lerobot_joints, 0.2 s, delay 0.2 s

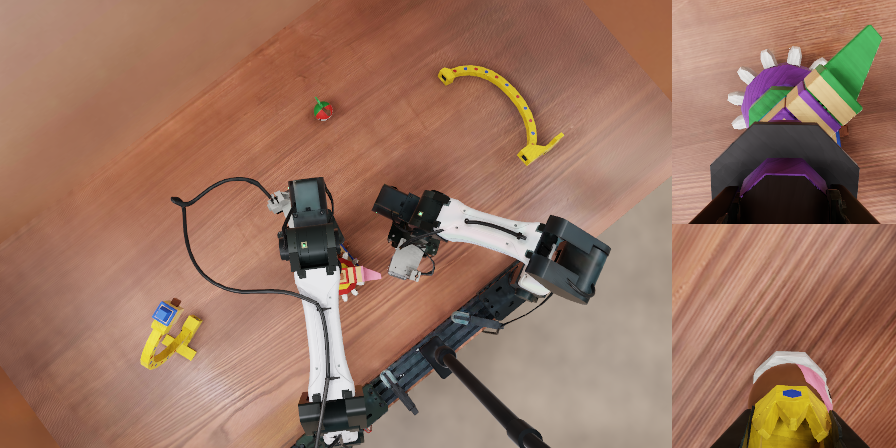R joints 26 94 52 -49 -14 -96, 212 -95 55, -14 21 -97, 84 54 0, 29. L joints -31 112 110 -80 -5 -19, 347 58 213, 16 -1 -99, -20 -98 -3, 30. Camera 253 65 1273, 7 -6 -100, -61 -79 0
{"right_j1.pos": 26.1, "right_j2.pos": 94.2, "right_j3.pos": 52.2, "right_j4.pos": -48.9, "right_j5.pos": -14.4, "right_j6.pos": -96.3, "right_grip.pos": 31, "left_j1.pos": -31.1, "left_j2.pos": 111.8, "left_j3.pos": 109.6, "left_j4.pos": -80.4, "left_j5.pos": -4.6, "left_j6.pos": -18.7, "left_grip.pos": 32}

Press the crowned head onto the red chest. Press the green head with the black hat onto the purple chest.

{"right_j1.pos": 26.1, "right_j2.pos": 94.2, "right_j3.pos": 52.2, "right_j4.pos": -48.9, "right_j5.pos": -14.4, "right_j6.pos": -96.3, "right_grip.pos": 0, "left_j1.pos": -31.1, "left_j2.pos": 113.8, "left_j3.pos": 109.5, "left_j4.pos": -80.0, "left_j5.pos": -5.3, "left_j6.pos": -18.0, "left_grip.pos": 0}
